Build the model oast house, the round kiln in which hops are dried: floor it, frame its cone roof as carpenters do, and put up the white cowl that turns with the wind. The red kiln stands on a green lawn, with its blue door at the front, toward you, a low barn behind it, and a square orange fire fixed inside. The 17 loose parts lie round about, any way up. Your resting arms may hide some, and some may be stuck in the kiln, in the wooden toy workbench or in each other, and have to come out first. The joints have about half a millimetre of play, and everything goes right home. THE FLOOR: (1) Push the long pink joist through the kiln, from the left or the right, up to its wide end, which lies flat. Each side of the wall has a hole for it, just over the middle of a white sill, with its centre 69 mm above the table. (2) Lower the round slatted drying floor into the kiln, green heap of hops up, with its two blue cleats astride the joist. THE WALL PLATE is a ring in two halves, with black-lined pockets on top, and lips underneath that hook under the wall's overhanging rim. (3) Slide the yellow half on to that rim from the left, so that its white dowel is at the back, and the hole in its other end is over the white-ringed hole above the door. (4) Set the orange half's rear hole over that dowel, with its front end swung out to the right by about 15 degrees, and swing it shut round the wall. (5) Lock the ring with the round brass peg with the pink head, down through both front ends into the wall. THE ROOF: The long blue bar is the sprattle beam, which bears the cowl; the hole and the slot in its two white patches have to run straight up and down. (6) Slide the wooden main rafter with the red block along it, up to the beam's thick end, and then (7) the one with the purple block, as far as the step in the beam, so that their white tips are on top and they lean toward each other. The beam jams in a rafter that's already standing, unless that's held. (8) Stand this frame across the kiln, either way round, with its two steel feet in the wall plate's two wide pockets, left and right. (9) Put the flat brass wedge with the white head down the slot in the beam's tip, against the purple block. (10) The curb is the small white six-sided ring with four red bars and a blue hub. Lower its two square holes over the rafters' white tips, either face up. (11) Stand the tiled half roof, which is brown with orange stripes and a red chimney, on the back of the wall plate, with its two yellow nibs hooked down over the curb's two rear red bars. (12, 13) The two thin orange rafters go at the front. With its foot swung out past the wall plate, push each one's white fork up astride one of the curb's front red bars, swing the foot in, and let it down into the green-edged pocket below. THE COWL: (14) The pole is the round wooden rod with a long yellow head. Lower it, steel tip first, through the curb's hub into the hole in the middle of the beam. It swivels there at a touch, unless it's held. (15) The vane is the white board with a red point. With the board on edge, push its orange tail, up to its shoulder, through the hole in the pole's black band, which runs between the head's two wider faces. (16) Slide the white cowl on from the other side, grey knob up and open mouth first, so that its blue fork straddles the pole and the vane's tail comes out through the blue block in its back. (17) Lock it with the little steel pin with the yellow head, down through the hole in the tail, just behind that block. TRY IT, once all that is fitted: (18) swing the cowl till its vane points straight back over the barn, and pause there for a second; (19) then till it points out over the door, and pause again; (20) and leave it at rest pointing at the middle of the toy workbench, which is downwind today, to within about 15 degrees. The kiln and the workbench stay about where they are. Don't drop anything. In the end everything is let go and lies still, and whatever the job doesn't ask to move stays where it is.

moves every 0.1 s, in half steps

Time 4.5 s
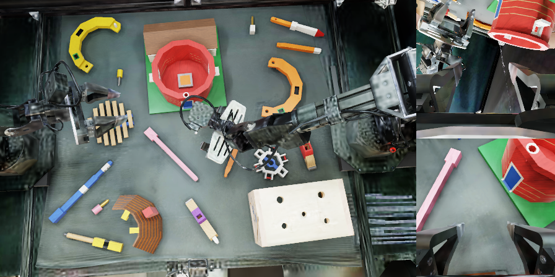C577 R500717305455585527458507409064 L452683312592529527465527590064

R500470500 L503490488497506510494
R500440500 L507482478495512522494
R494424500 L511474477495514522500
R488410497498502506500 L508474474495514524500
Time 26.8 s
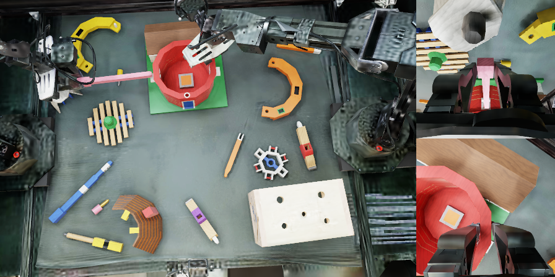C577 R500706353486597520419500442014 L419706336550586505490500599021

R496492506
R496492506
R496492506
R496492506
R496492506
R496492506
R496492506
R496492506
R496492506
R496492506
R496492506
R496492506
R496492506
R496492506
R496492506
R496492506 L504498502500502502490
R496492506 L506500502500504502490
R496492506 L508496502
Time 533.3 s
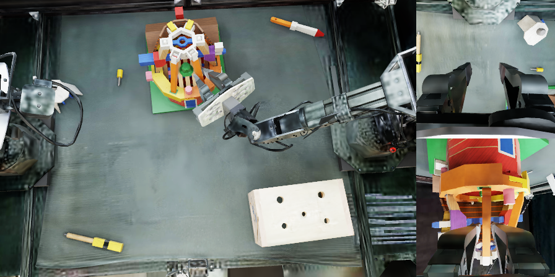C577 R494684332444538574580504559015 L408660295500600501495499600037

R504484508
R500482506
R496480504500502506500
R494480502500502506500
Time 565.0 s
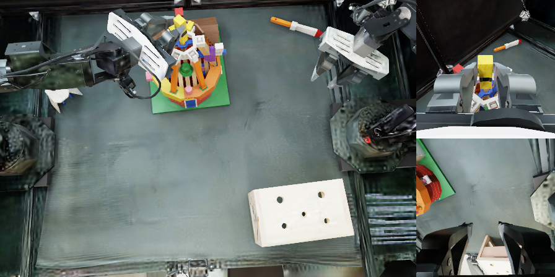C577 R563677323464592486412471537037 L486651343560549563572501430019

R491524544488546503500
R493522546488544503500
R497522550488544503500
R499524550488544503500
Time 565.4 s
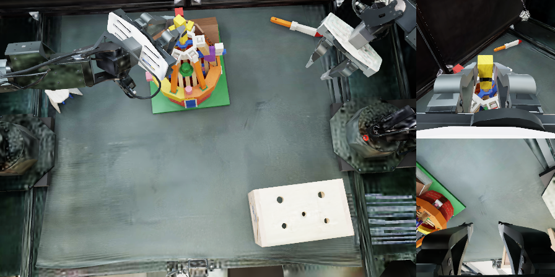C577 R562681332459590489425473561037 L486651343560549563572501430019

R501524552488546503500
R503524554488546503500
R505526556488546501500
R507524558488544503500
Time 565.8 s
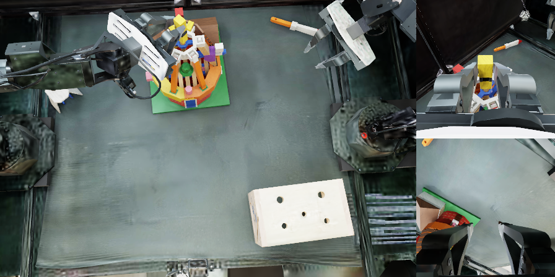C577 R562685341455589495445477581037 L486651343560549563572501430019

R511526559490544503500
R514526561490546503500
R516528563490546503500
R518528563488546503500
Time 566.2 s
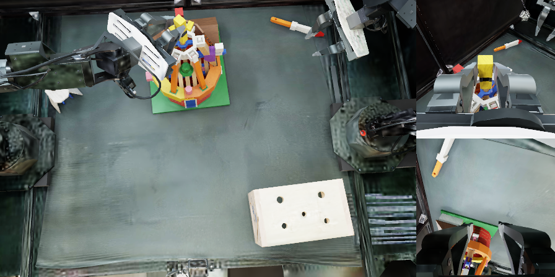C577 R564689352453588501470482594037 L486651343560549563572501430019

R522530563488544503500
R524528568490544503500
R528528572492546504500
R532528572492546502500
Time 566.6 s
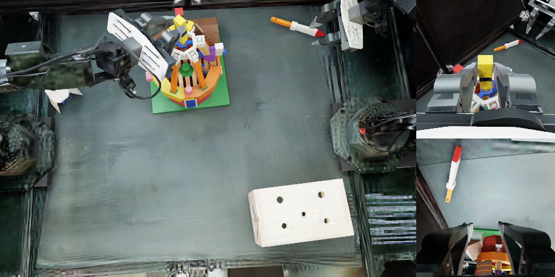C577 R568695363453588507496490599037 L486651343560549563572501430019

R536528574492546502500
R538530572492544502500
R527518550496530502500
R529520548496528502500
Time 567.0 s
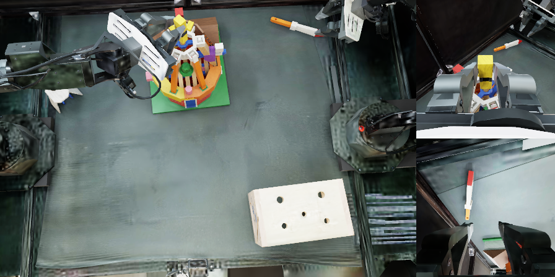C577 R573701373455588513518496598037 L486651343560549563572501430019

R531522552496530502500
R531520548496528502500
R518524535498520502500
R505526524500514502500
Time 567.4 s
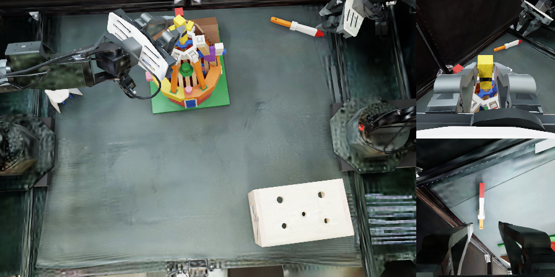C577 R577706380456588516532499595037 L486651343560549563572501430019

R499528520500510500500
R499516514500506500500
R496514506
R492512504
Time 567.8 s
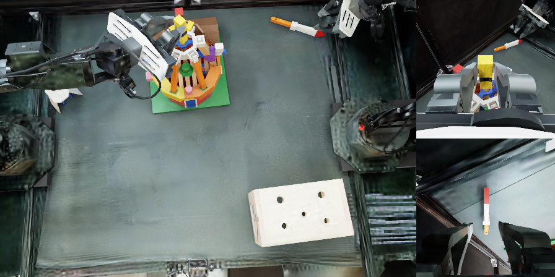C577 R577711382456588517536500593037 L486651343560549563572501430019

R492512504
R490510501
R492510500
R492512500
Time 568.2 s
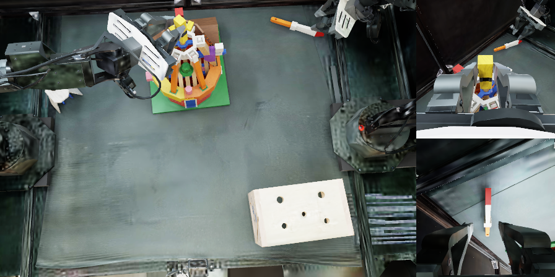C577 R575713383456588517536500593037 L486651343560549563572501430019

R492512498
R494506496
R498500494
R498500492
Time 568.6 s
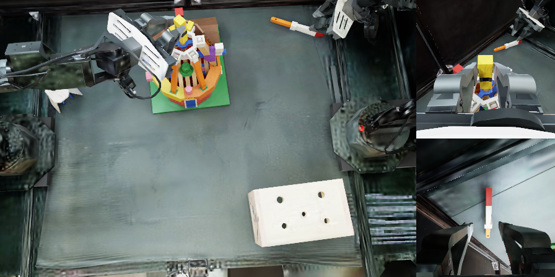C577 R575714383456588517536500593037 L486651343560549563572501430019

R498500492
R498500492
R498498494
R500498494
R500498494
R500498494
R500496496
R500498496
R500496496
R500496496
R500496496
R500496496
R494510498
R488520503
R488518501
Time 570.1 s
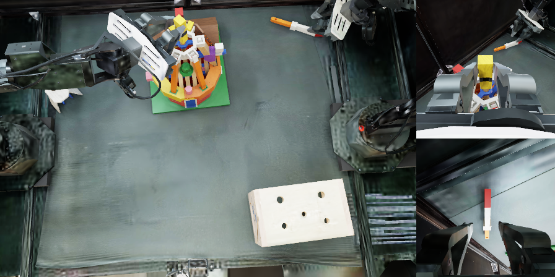C577 R574716383456588518536499593037 L486651343560549563572501430019

R490522501
R490524501
R490524501
R492516500
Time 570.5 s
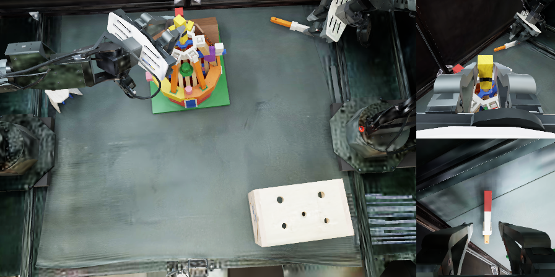C577 R572719384456588518536499593037 L486651343560549563572501430019

R494514500
R494514500
R492518500
R490518501
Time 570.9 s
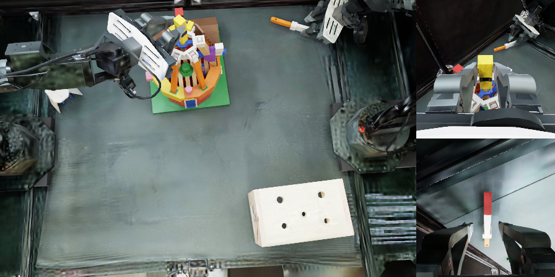C577 R571722384456588518536499593037 L486651343560549563572501430019

R492516502
R496508502
R498504502
hold
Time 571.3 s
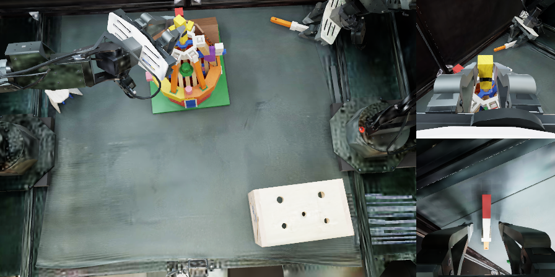C577 R570723384456588517536500593037 L486651343560549563572501430019

hold
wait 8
R500498502500500500463
R500500500498500500463
R500498500500500500477
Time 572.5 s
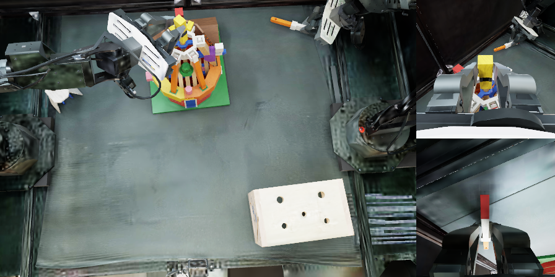C577 R570723384456588517535499594008 L486651343560549563572501430019

R500500500500500500493
R500500500500502500493
R500500500498500500493
hold
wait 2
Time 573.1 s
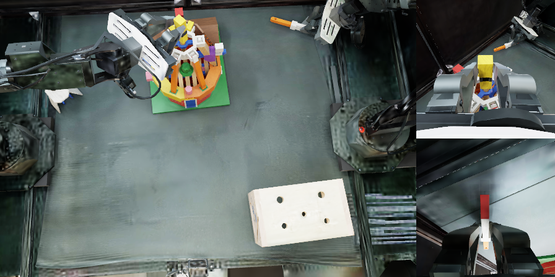C577 R570723384456588517535500594008 L486651343560549563572501430019

hold
hold
hold
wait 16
R500482500
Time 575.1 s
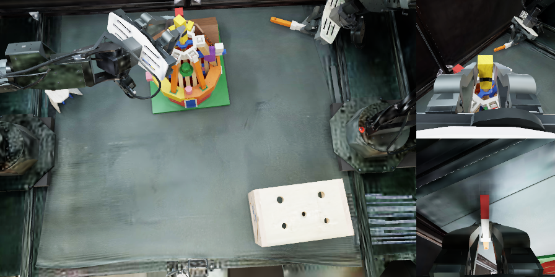C577 R570723384456588516535500594008 L486651343560549563572501430019

R500464500
R500444500
R500430502
R479420485504488502493
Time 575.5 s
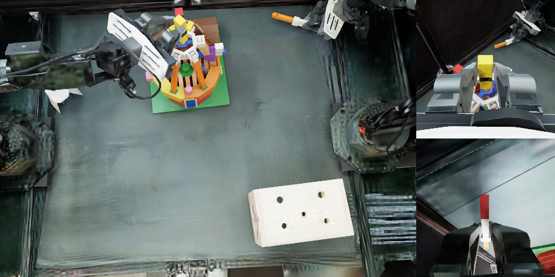C577 R569715383456589515535502594008 L486651343560549563572501430019

R460414468504478504493
R437412452504466506493
R425412446502460508493
R423410447502456508493
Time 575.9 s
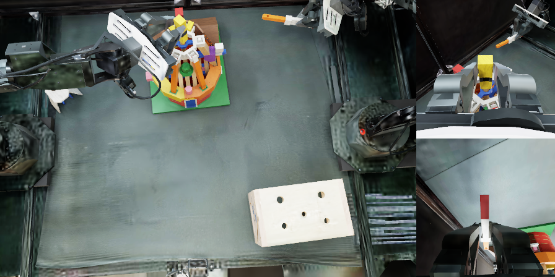C577 R559701375451587506516502599008 L486651343560549563572501430019

R425406451504456508493
R428402458504456508493
R430400462504456508493
R434398466504456506493
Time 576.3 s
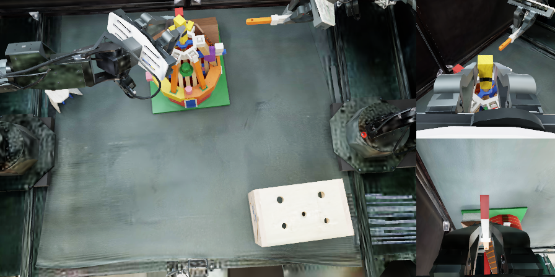C577 R546686368447584492489502599008 L486651343560549563572501430019

R434396470504456506493
R433398476504456504493
R433402480504454502493
R429410486504454500493
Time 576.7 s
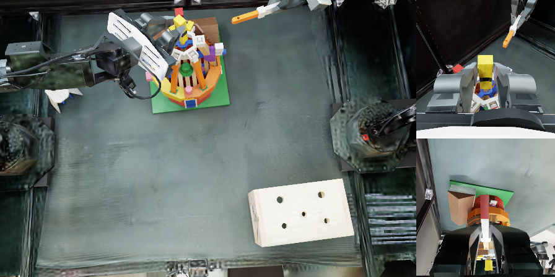C577 R535668364449584480463500593008 L486651343560549563572501430019

R424416492504456498493
R424432498504460498493
R424448504504462496493
R436462506504470496493
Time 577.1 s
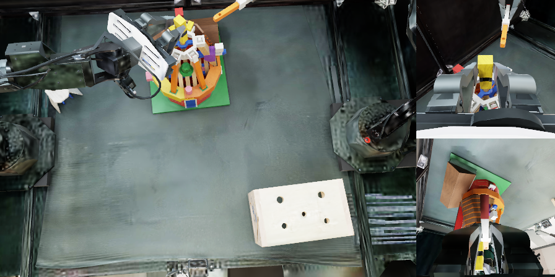C577 R521658363457585469441499581008 L486651343560549563572501430019

R442478507504476498493
R446488507504480498493
R451494507504484498493
R460494506504486500493
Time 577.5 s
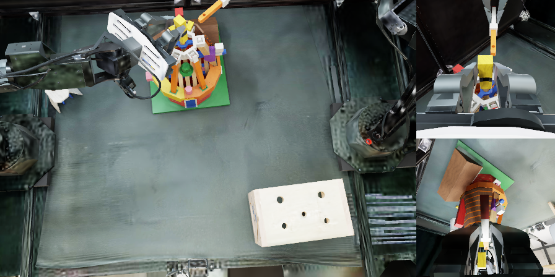C577 R512657365463586466432500573008 L486651343560549563572501430019

R468494506502490500493
R478492505502492500493
R484494499
R486496493
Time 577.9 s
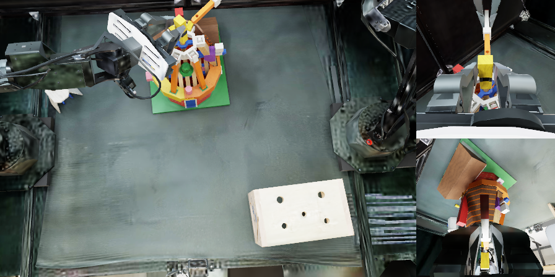C577 R508658365465586464429500570008 L486651343560549563572501430019

R486498491
R486500493
R486502493
R488502493
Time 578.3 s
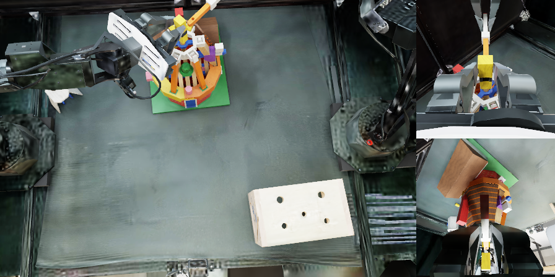C577 R506659364465586465428499570008 L486651343560549563572501430019

R494500494
R498498496
hold
hold
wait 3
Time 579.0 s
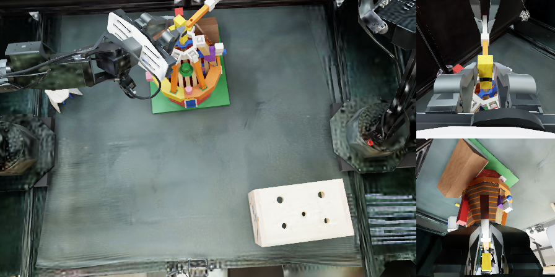C577 R506659364464586465429499570008 L486651343560549563572501430019

R500496498
R500496498
R502494498
R500496498
R500494498
R500494500
R500492500
R500492500
R500494498
R500494498
R500492498500498502493
R498490496498500506493
R500492498
R500492500
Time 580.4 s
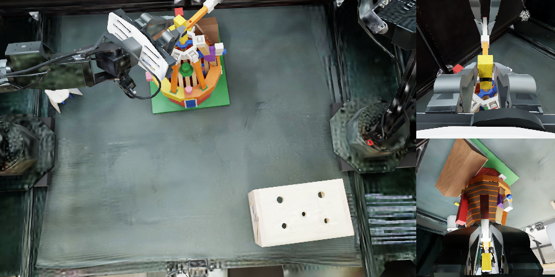C577 R505660363464586463429500570008 L486651343560549563572501430019

R502490500
R502490500
R502490500
R502490500
R502490502
R502490500
R504492502
R504492502
R502490502
R502490502
R504492502
R504492502
R502490502
R502490502
R504492502
R504492502
R502490502
R502490502
R504492502
R502490502
R502490502
R504492502
R504492502
R502490502
R502490502
R504492502
R502490502
R502490502
R504492502
R502490502
R502490502
R502490502
R504492502
R504492502
R504490502
R504490502
R504492502
R504490502
R504490502
R504490502
R504492502
R504490502
R504492502
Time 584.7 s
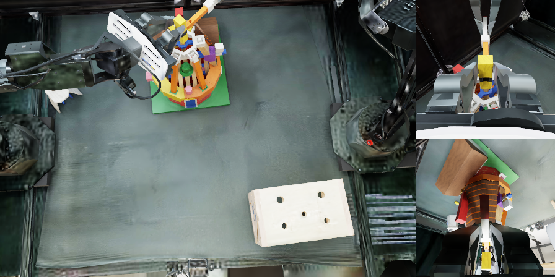C577 R505659363463585463429500570008 L486651343560549563572501430019

R502494502
R502494502
R502494502
R502494502
R504496502
R502494502
R502494502
R502494502
R504496502
R502494502
R502496504
R502496502
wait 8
R498500498
R498502496498500504493
R498502496
R498504498
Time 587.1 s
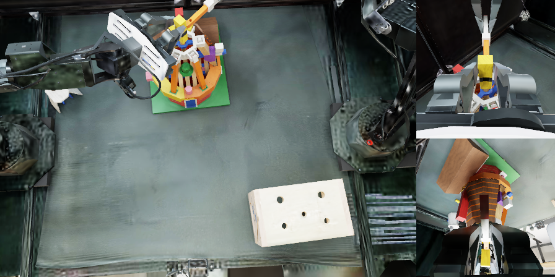C577 R505658363461584463429498570008 L486651343560549563572501430019

R498504500
hold
R498504498
R500504500
R498504498
R494504494
R494504494
R493504490
R491504487
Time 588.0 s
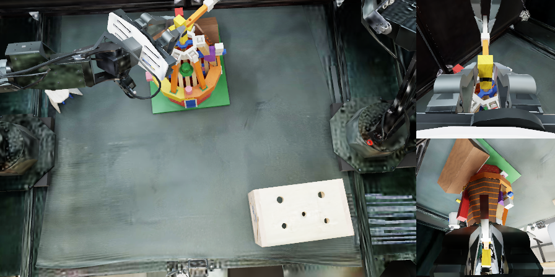C577 R505658363461584463429498570008 L486651343560549563572501430019

R489502485
R489502483
R487502483
R487504483
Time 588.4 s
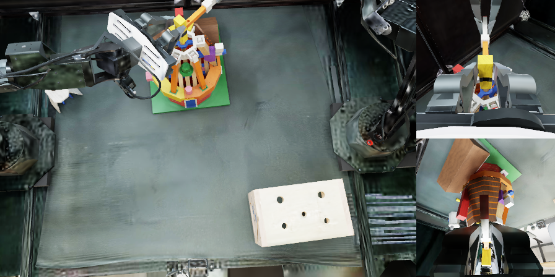C577 R504658362461584463429498571008 L486651343560549563572501430019

R485504481
R485504481
R487504479
R487504481
R487504481
R487504481
R487504481
R487504481
R487504481
R487504481
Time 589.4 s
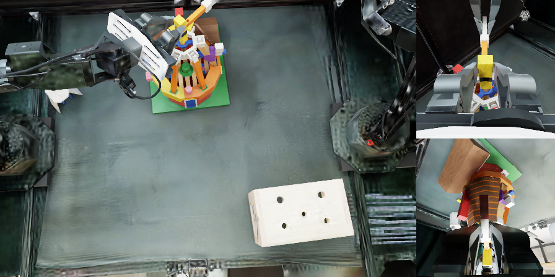C577 R504658362460584464430498571008 L486651343560549563572501430019

R487504481
R487504481
R487504481
R489502481
R489502481
R489502483
R489502483
R489502483
R489500483
R489502483
R489502483
R489502483
R489502483
R489502483
R491502483
R491502483
R493500488
R496502492
R500502494500496500493
R502502496
R506502500500498502493
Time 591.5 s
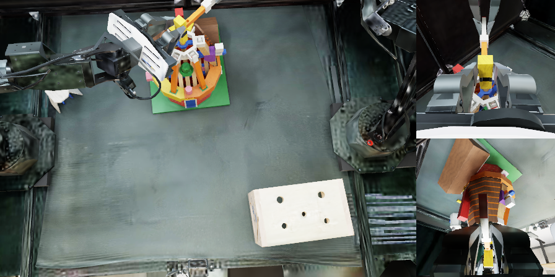C577 R504658362461585464430498572008 L486651343560549563572501430019

R510502505
R510500505
R508500504
R508500504
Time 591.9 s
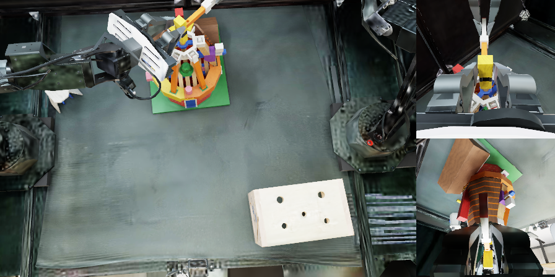C577 R504659362460585464430498572008 L486651343560549563572501430019

R510498505
R508498504
R508498504
R506498502
R504498500
R502498498
R500498496
R498498494
R496498492
R495496490
R491496485
R487496483
R485498479
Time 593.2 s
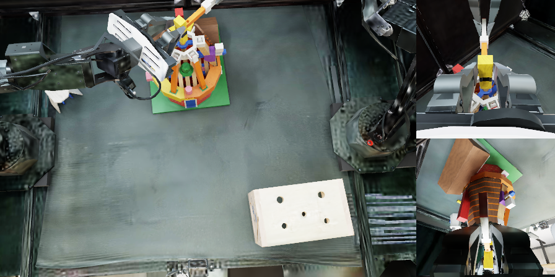C577 R504659362461585465431498572008 L486651343560549563572501430019

R485496479
R487496479
R487496479
R487496479
R487496479
R487496479
R487496481
R487496479
R487496479
R487496479
R487496479
R487496479
R487496479
R491496481500496500493
R493496486
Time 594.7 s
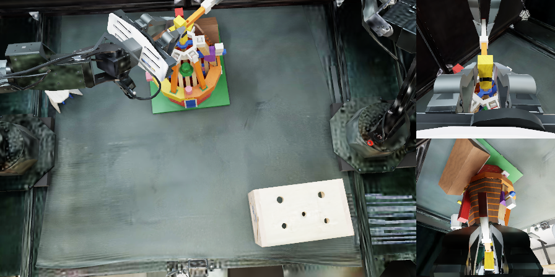C577 R503659362461585466431497573008 L486651343560549563572501430019

R495496488502498498493
R497496490
R498496494504498498493
R502498496
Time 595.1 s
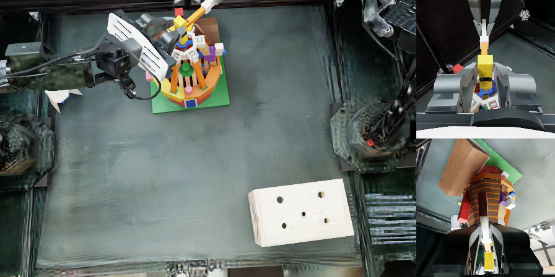C577 R504659362461586467432498573008 L486651343560549563572501430019

R500496496
R500496496
R506496500
R510498507
R513496511
R517494515
R517494517
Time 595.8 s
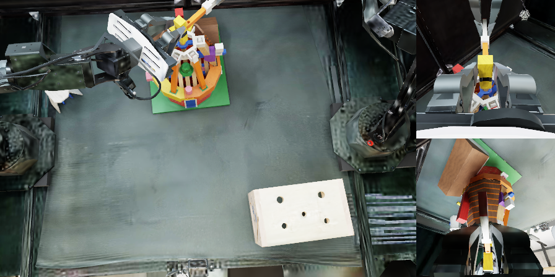C577 R504659361462586466431498572008 L486651343560549563572501430019

R513494515
R507496512
R505498512
R507498510
R507498512
R507498512
R507498512
R507498512
R507498512
R507498512
R507498512
R507498510
R507498510
R507498510
R507498512
R507498510
R507498510
R507498512
R507498512
R507498512
R507498510
R507498512
R507496512
R507498512
R507498512
R507498510
R507498510
R507496510504502496493
R509494511506502496493
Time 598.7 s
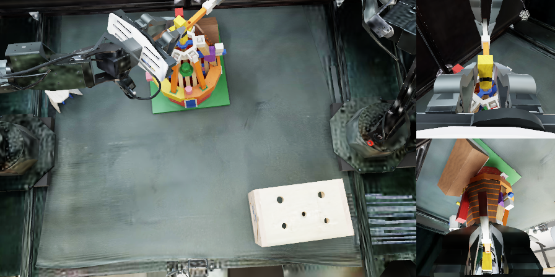C577 R504659361463587467430497572008 L486651343560549563572501430019

R509494511504502496493
R509494511
R507496510
R507496510
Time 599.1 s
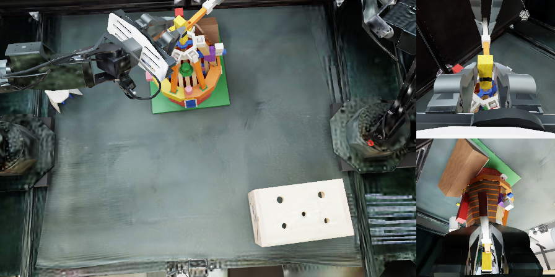C577 R504659361464587468430497571008 L486651343560549563572501430019

R507498510
R505498510
R507498512
R507496512
R505498510
R507498512
R507496512
R507496512
R507498510
R507498512
R505500510
R507500512
R507498510
R507498510
R507500512
R507500510
R507498510
R507500510
R507500510
R507498510
R507500510
R507500510
R507500512
R507500510
R507500510
R505500510
R507500512
R507500512
R505498510
R505498510
R507498510
R507498512
R507500512
R507500512
R507500512
R507500512
R507498510
R505500510
R505498510
R505498510
R505500510
R505500510
R505500510
R509500515
R511502519
R511502517
R509502515
R509502517
R509502517
R507504514
R507502514
R507502512
R505502510
R505502510
R504502508
R505502510
R505502510
R505502510
R505504510
R505502510
R505504510
R505504510
R505502510
R505502510
R506502508
R506502508
R506504508
R506504508
R506502508
R506504508
R506504508
R506504508
R506504508
R506502508
R506504508
R506504508
R506502506
R506502506
R506504508
R506502506
R506502506
R506504508
R506504508
R506502506
R506502506
R506504508
R506504508
R506502506
R506504508
R504504506
R506502506
R506502506
R506504508
R506504508
R506502506
R506502506
R506504508
R506504508
R506502506
R506504508
R506502506
R506502506
R506504508
R503498510
R503492512500506500493
R503494512
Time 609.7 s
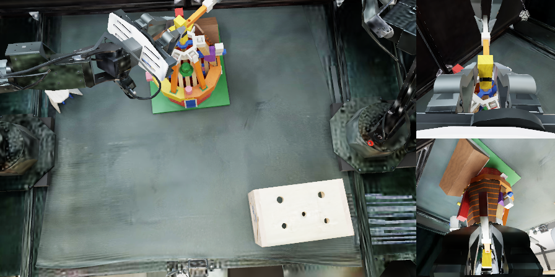C577 R504657362463587468430497572008 L486651343560549563572501430019

R503498512
R503498510
R503500510
R503500510
R503500510
R503500510
R503500510
R503500510
R504500508
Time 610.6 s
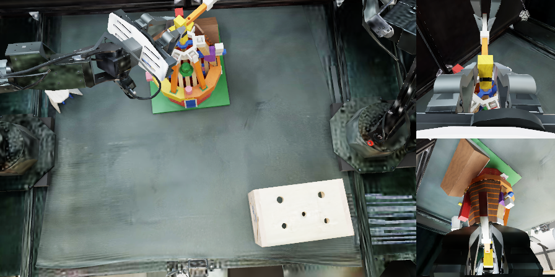C577 R505657362463587469431497573008 L486651343560549563572501430019

R502502506
hold
R500504500
R500504500
R500504500
R500504500
R500504500
R500504500
R500504500
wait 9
R504506502502500498493
R506510502
R508516504502500496493
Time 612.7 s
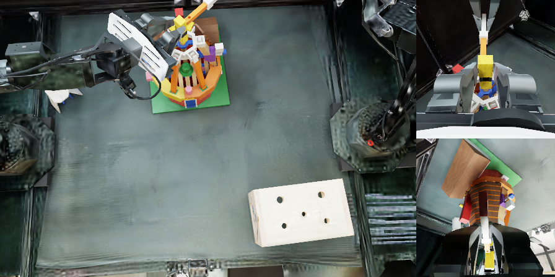C577 R505658363463588469432497573008 L486651343560549563572501430019

R506512502
R504506500
R504504498
R502502498
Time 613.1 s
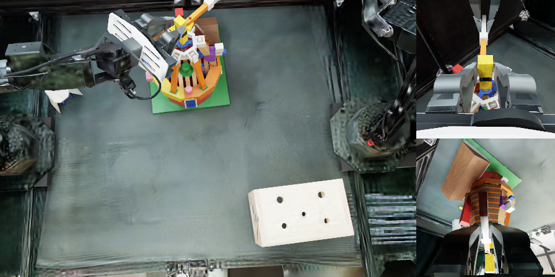C577 R505659364464588470432497573008 L486651343560549563572501430019

hold
hold
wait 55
R500500496
R496498494
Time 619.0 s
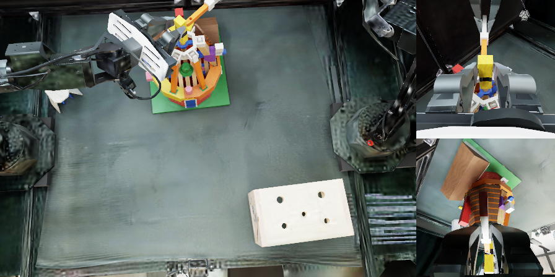C577 R505659363464588470432497573008 L486651343560549563572501430019

R496500494
R498502496
hold
hold
hold
hold
hold
hold
hold
hold
hold
R500500500500498500493
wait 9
R496502498
R492502496502498502493
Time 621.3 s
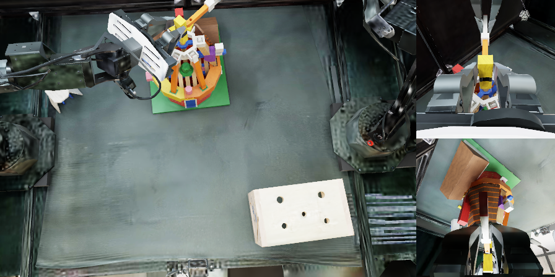C577 R505658363464588470431497573008 L486651343560549563572501430019

R490502493
R492502492
R492502492
R494502494
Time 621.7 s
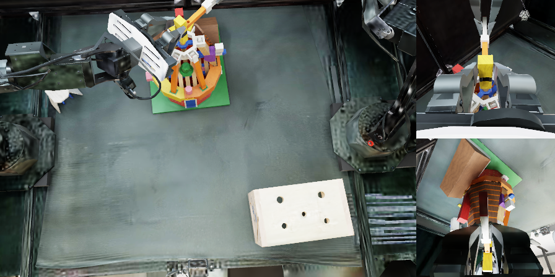C577 R504658362464588470430496572008 L486651343560549563572501430019

R494502494
R494502492
R491500489
R491500487
